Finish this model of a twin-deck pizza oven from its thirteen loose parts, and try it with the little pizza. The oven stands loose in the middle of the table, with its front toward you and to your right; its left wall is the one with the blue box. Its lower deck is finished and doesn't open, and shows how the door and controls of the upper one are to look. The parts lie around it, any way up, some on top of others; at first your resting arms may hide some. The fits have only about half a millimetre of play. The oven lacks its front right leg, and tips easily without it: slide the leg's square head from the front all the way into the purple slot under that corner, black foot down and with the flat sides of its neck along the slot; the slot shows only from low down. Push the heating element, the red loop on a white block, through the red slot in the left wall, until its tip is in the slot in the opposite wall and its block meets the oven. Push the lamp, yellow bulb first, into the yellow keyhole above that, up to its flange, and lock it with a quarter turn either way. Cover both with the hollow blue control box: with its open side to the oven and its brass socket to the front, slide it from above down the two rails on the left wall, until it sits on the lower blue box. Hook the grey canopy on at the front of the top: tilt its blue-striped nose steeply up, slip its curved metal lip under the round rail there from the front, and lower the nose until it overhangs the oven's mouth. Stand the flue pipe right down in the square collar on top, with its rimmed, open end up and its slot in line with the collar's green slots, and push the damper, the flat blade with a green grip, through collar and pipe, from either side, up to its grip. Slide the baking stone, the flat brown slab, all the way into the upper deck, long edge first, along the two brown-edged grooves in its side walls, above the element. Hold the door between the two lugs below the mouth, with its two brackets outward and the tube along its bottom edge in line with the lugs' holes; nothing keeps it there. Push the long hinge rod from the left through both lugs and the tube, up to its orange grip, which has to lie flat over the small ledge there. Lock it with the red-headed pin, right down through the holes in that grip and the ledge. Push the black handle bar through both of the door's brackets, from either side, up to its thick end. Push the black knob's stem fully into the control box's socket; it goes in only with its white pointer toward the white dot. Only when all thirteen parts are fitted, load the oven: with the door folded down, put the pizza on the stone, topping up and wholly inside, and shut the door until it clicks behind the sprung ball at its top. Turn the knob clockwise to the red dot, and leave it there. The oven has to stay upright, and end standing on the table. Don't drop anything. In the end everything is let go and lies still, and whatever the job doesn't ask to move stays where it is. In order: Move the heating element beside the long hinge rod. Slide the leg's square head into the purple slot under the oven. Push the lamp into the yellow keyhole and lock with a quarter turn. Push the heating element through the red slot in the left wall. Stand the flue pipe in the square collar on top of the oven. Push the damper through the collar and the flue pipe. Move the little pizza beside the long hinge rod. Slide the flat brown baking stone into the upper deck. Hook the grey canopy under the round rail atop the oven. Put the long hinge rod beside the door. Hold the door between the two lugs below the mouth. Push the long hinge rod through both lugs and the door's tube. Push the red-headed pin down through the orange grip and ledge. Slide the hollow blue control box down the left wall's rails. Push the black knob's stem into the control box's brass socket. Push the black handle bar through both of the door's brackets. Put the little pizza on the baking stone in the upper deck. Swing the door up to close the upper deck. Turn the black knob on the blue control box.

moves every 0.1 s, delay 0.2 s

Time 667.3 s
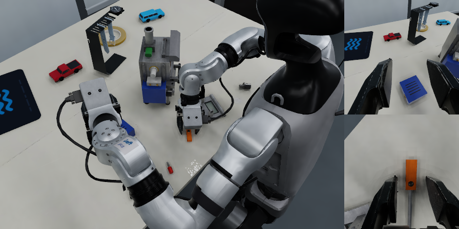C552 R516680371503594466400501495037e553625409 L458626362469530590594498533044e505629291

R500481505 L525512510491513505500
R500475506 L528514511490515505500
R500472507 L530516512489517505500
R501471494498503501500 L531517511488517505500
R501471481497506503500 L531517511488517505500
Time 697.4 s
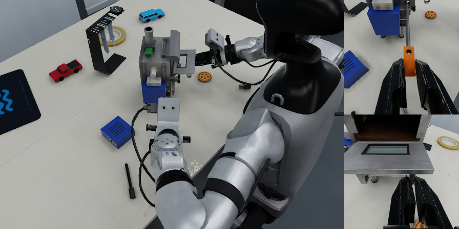C552 R515654419406534509507492599006e604636407 L500650366506549587600498494014e510607282

R498502496499499500494
R498501496498498500494
R498502497496498501494 Le498495503
R498503498495498501494 Le498495503
R498503498495498501494
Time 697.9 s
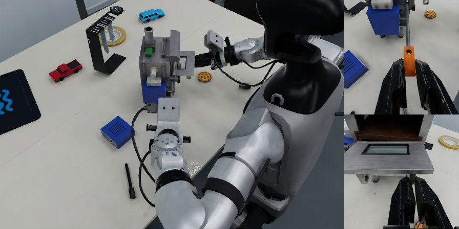C552 R515655419406534508506493600006e603637407 L500650366507550587600498493014e510607282

R498504498495498500494
R498505498494498500494
R498507499494498500494
R497505499495499500494
R497504499
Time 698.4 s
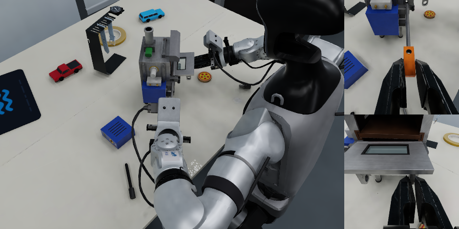C552 R515657418406534503503500600006e603637407 L500650366507549587600498493014e510606283

R498503499
R498502499
R498501500
hold
hold
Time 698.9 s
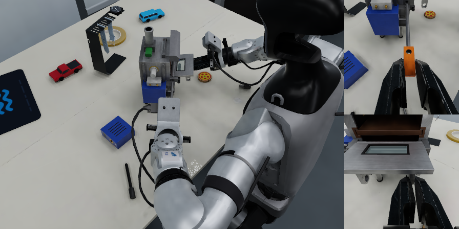C552 R514658418406534502503503600006e602638407 L500650366507549587600498493014e509606283

hold
hold
L500500502
L500499503
L500500504
L500500504
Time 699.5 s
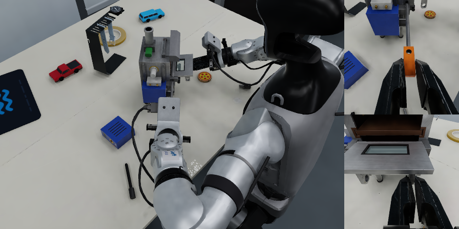C552 R514658418406534502503503600006e602638407 L500649366507550587600499493014e509605283

L500500503
L500500502
hold
L500500502
hold
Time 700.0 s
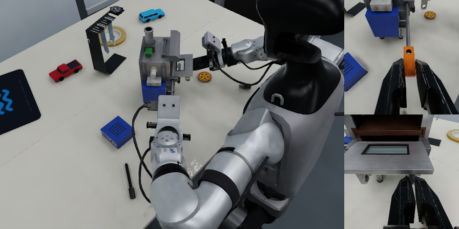C552 R514658418406534502503503600006e602638407 L500649367507550587600498493014e507604285

hold
L500500501
hold
L500500502
L500500502
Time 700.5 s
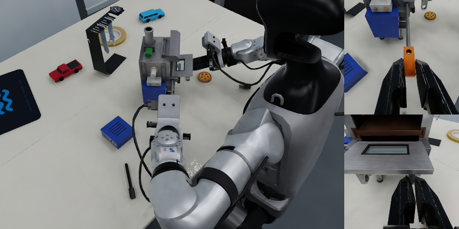C552 R514658418406534502503503600006e602638407 L500650368507550587600498493014e506603286

L500500503
L500500503
L500500504
L500500504e492485517
L500500504
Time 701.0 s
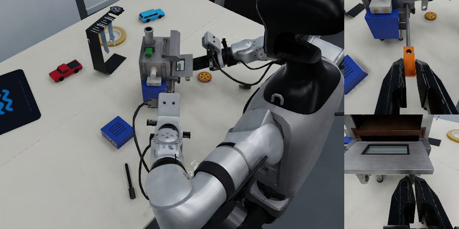C552 R514658418406534502503503600006e602638407 L500650369506550586600499493014e504600289

L500499504
L499499506
L500499507
L500499509
L500499509e496501507
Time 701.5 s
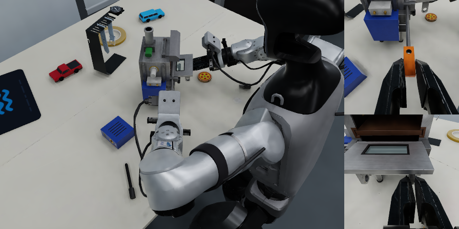C552 R514658418406534502503503600006e602638407 L500650371506550587600498494014e501595296

L499499508e497503504
L499499508
L499499509
L499499508
L499499507
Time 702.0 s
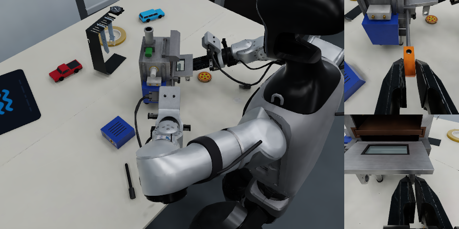C552 R514658418406534502503503600006e602638407 L500650375506550586600499493014e499595300

L499499508e498504502
L499499507e498506500
L499498508
L499498509
L499499508
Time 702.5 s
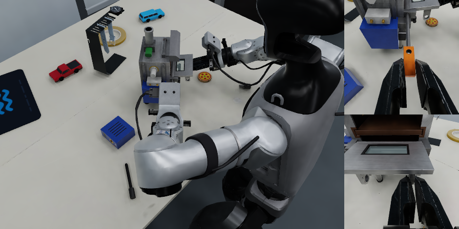C552 R514658418406534502503503600006e602638407 L500650378507550587600498494014e498595303

L499499507
L499499508e498505502
L499499507e498506500
L499498508
L499498509
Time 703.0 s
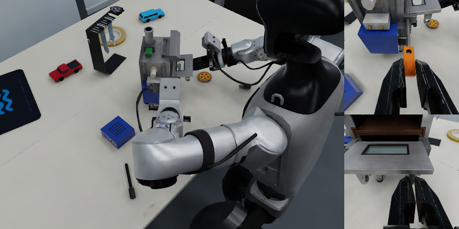C552 R514658418406534502503503600006e602638407 L501650381506549587600497494014e497596305

L499499508
L499499508
L499498509
L499498508
L499498509
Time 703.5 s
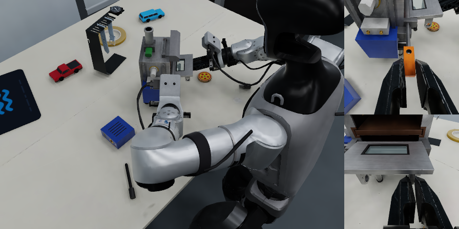C552 R514658418406534502503503600006e602638407 L501650384507549587600497494014e496600305

L499498509
L500500500500500500490
L500500500500500500490
hold
hold
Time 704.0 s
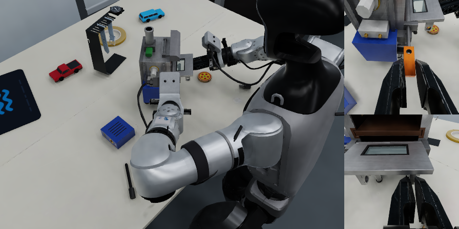C552 R514658419406534502503503600007e602638407 L501650386507549587600494495014e496605304

hold
L499500500499502503490
L498498501499503505490
L497499503499502505490
L498499504499502504490
L498499502
L498499500
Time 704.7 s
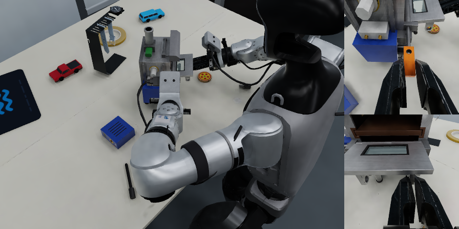C552 R514658419406534502503503600006e602638407 L501650387507550587600496494014e496605304

hold
hold
hold
L499499501
L499498502
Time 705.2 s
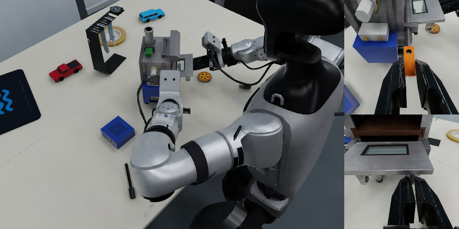C552 R514658418406534502503503600006e602638407 L501650387507550586600497493014e496605304

L499497501
L499497501
L499498501
L499498501
L499498501
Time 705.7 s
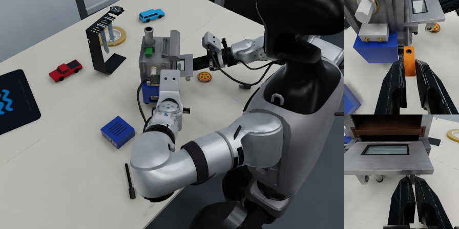C552 R514658418406534502503503600006e602638407 L501650387507551586600498492014e496605304

L499498501
L499498501
L499498501
L499498501
L499498501
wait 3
L500498499502500500490
L500498498503499501490
L500498496
L501498495
L501498493
